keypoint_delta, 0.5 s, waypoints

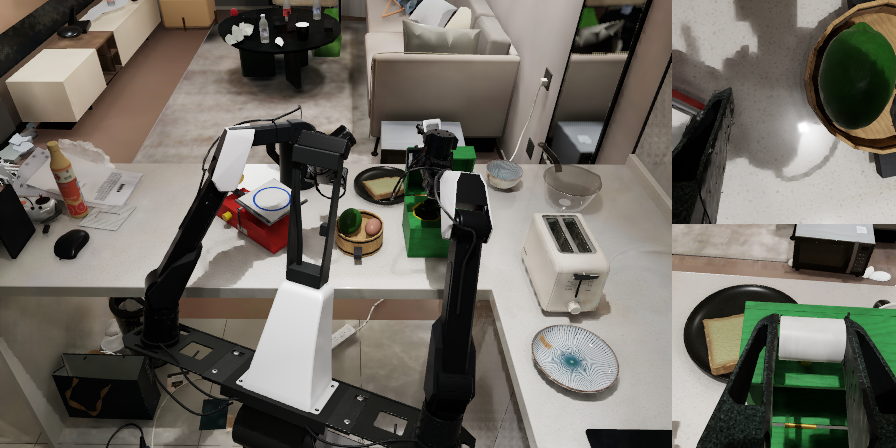R 221 728 1196, -1 22 98, 100 0 1, 26. L -20 808 1153, 16 82 55, 96 0 -28, 67. Camera 1003, -1 63 77, 100 1 0

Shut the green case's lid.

R501506442526528492474528492 L500500500505500499496500501
